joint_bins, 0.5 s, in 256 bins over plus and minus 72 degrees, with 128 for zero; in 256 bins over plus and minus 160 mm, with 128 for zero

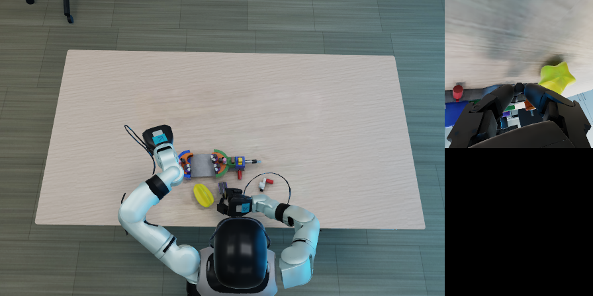R joints -52 -31 90 24 -85 13 -56, 221 37 45, 48 49 -72, -53 82 21, 13, tips -10 73 124, -9 93 122, -47 42 56. L joints -107 73 -91 -10 -10 70 -20, 352 236 257, 0 1 -100, 98 19 0, 0, tips 8 77 122, 7 83 125, 46 40 54. Camera 59 57 1200, 30 0 -95, 3 -100 1

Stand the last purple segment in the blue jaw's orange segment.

118 114 117 119 188 78 152 0 128 128 128 128 128 128 128 128 128 128 128 128 128 128 128 128 0 128 128 128 128 128 128 128 128 128
